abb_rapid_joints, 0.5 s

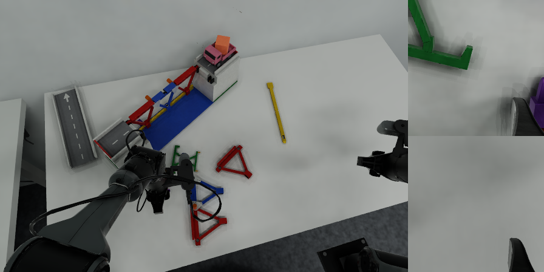R joints -27 62 -31 3 39 -5, 205 -396 125, 38 -18 -91, -41 -91 0, 30. L joints -31 111 -66 0 47 66, 303 117 16, -1 1 -100, -99 13 1, 28. Camera 98 54 740, 41 -11 -90, -26 -97 0
T_ROB_R: MoveAbsJ [-27.0,62.3,-31.1,3.3,38.8,-4.8], vmax, fine, tool0;
T_ROB_R: g_MoveTo 29.6;
T_ROB_L: MoveAbsJ [-31.0,111.0,-66.4,0.4,47.3,65.8], vmax, fine, tool0;
T_ROB_L: g_MoveTo 28.2;

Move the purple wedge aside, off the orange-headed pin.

T_ROB_R: g_MoveTo 30.0;
T_ROB_L: MoveAbsJ [-30.9,112.0,-65.8,0.4,45.6,65.3], vmax, fine, tool0;
T_ROB_L: g_MoveTo 27.5;
